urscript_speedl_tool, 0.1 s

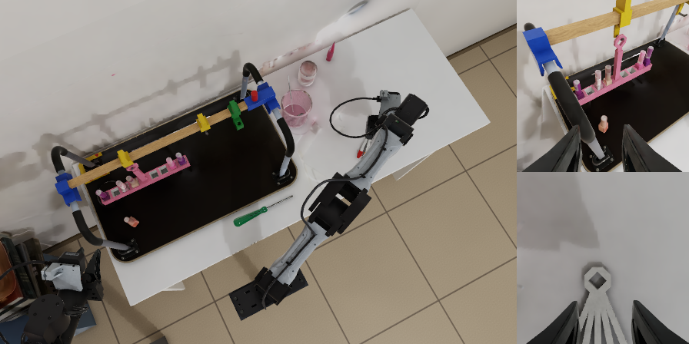R 355 1186 461, 6 90 44, 100 -3 -8, 41. L -366 952 71, 7 46 89, 100 0 -8, 33. Camera 1249, 0 97 26, 100 0 0

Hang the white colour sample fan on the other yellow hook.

speedl(in_tool([0.000, 0.000, 0.000, 0.00, 0.00, 0.00]), a=5) # right
rq_move(149) # right
speedl(in_tool([0.000, 0.000, 0.000, 0.00, 0.00, 0.00]), a=5) # left
rq_move(166) # left
